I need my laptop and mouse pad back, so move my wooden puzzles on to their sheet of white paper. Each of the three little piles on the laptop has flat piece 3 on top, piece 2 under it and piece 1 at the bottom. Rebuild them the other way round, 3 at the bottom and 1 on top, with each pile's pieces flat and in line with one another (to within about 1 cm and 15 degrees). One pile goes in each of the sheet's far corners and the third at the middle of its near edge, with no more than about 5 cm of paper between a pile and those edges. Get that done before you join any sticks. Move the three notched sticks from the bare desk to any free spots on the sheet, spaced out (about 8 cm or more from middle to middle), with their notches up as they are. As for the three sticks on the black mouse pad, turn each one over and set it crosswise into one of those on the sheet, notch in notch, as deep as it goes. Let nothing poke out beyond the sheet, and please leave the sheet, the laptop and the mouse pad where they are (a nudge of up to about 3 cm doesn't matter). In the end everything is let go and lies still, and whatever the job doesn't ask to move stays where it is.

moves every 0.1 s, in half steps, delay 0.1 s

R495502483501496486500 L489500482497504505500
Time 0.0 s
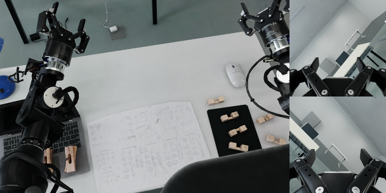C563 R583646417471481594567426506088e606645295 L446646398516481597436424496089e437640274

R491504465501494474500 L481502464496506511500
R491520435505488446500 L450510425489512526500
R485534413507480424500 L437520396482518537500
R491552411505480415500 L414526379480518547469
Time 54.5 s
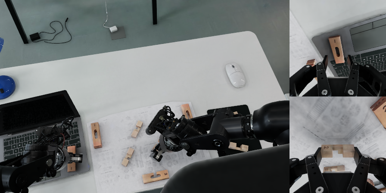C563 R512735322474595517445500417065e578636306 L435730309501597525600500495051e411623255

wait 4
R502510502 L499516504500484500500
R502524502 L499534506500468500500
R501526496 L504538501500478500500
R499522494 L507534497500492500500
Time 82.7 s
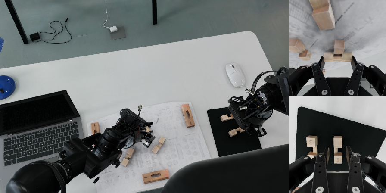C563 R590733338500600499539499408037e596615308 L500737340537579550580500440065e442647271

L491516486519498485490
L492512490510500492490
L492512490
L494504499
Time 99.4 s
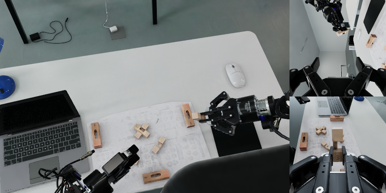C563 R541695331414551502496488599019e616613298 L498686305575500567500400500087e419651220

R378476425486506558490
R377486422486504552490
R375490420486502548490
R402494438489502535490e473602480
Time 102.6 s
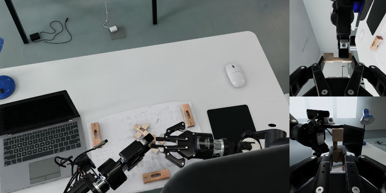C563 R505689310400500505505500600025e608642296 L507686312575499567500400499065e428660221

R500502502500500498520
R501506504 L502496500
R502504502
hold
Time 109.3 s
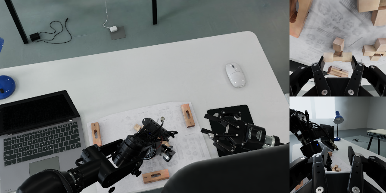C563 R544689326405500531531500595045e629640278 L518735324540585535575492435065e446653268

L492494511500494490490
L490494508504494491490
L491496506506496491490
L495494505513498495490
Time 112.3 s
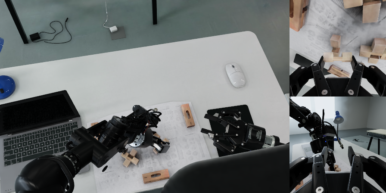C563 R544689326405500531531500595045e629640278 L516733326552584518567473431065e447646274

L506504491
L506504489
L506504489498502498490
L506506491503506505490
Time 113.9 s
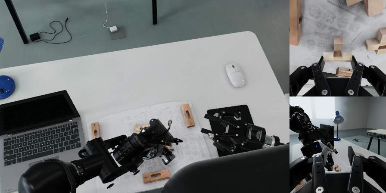C563 R544689326405500531531500595045e629640278 L520736323542585532560500420065e447648273

L493518495503500495490e495504495
L495512497508500489490
L495510495514500482490
L490514488513500478490
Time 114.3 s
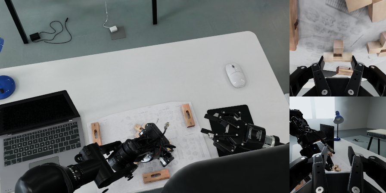C563 R544689326405500531531500595045e629640278 L520737323548580537560501420065e445650271

L488516487513498478490
L486518489506498489490
L500500500
L500500500500500500490
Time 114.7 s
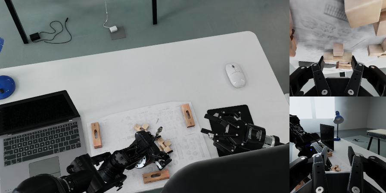C563 R544689326405500531531500595045e629640278 L519738323557570543560500420065e442653266

L507492505505500497490
L499504496
L499504496
L501504496
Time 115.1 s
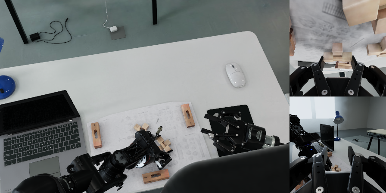C563 R544689326405500531531500595045e629640278 L520737324557569544561501420065e442653266

L501504496
L501504496
L501502496
hold
hold
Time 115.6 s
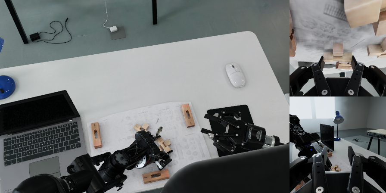C563 R544689326405500531531500595045e629640278 L520737323557569544561501420065e443652266

hold
L500500500493504507490
L500498500487506516490
L505490507488508518490
L506488509488508518490
L504492509491504513490
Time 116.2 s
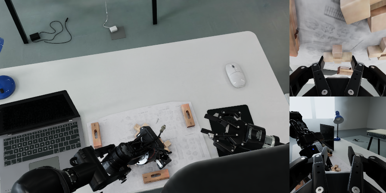C563 R544689326405500531531500595045e629640278 L519738322550579534557499418065e444650270

L504496509497500505490
L501504504497500504490
L499504504497500505490
L500502502503500496490
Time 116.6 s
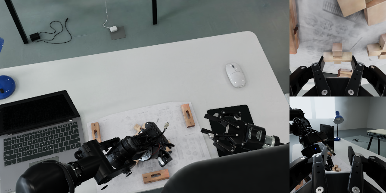C563 R544689326405500531531500595045e629640278 L519738323546583531556499417065e446648272

L500502502509500487490
L491508496509500485490
L489510496509498485490
L491510496509498485490
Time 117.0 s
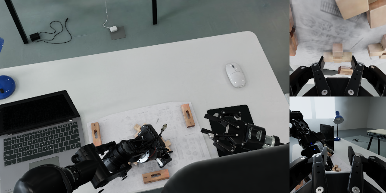C563 R544689326405500531531500595045e629640278 L520738323553577535556499417065e445650270

L491510496509498485490
L491506496505498493490
L493506496
L493506496
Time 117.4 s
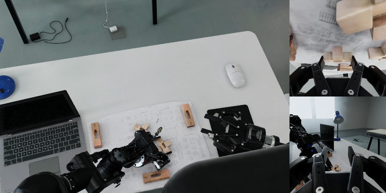C563 R544689326405500531531500595045e629640278 L519739323559570540556500417065e443652267

L494506499
L494506499
L494506499
L500500500500500500490
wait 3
L498500500
L496500497
L495498497
L495498497
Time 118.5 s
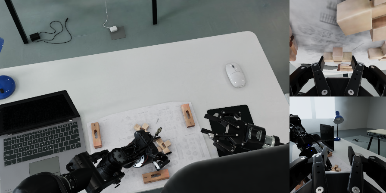C563 R544689326405500531531500595045e629640278 L519739322559570540556500417065e443652267

L496498499500500500517
L500500500500500500517
L502500500500500500514
hold
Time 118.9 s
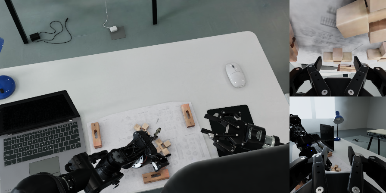C563 R544689326405500531531500595045e629640278 L518739322559571540557500417079e442652267

L502480502
L502462502
L483428503
L465406499
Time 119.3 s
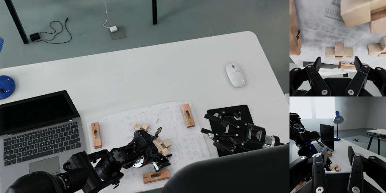C563 R544689326405500531531500595045e629640278 L518734321559571539556499417081e438649267

L433400497
L414404493
L392422489
L384434487
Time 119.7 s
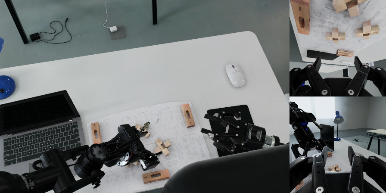C563 R544689326405500531531500595045e629640278 L506716318560570539556498417081e423637263

L374450485
L373460485
L371474482
L374482479
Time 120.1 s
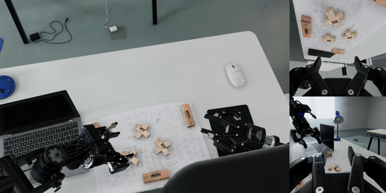C563 R544689326405500531531500595045e629640278 L484706314560570539555499417081e410624252

L401494486
L431500490
L468500496
L486500499
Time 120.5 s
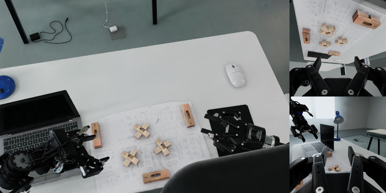C563 R544689326405500531531500595045e629640278 L467705311559571540556500417081e406618244

hold
hold
hold
hold
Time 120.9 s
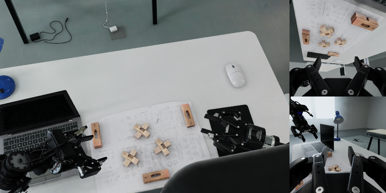C563 R544689326405500531531500595045e629640278 L466705311559571540557500418081e406617244

hold
hold
hold
hold
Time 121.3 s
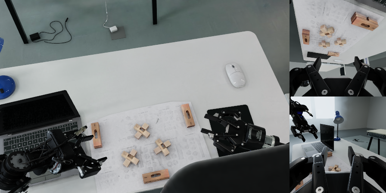C563 R544689326405500531531500595045e629640278 L466705311559571540556500417081e406617244

hold
hold
hold
hold
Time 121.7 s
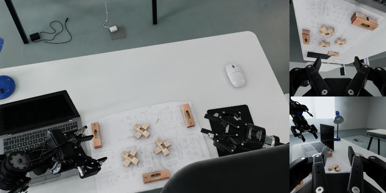C563 R544689326405500531531500595045e629640278 L466705311559571540556500417081e406617244

done
